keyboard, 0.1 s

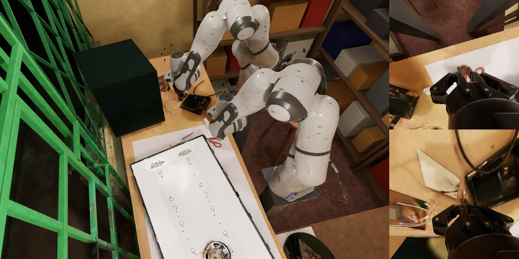R -91 1135 984, 0 100 -1, 61 -1 -79, 9. L 144 1133 695, 0 100 0, -1 0 -100, 26. Camera 1147, 0 84 55, 100 0 0

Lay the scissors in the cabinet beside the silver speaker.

R> x9 L> x26
